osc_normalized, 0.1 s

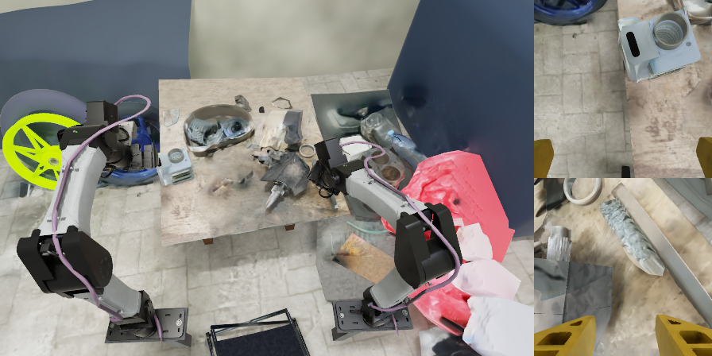R 386 -205 121, 54 1 -84, -44 -85 -29, 37. L 384 344 234, 45 4 -89, 8 -100 0, 91. Camera -130 0 903, 56 -3 -83, -4 -100 1

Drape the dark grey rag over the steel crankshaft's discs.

[0.002, 0.017, 0.110, -0.070, 0.033, 0.079, -0.30, 0.000, 0.000, 0.000, 0.000, 0.000, 0.000, -0.94]
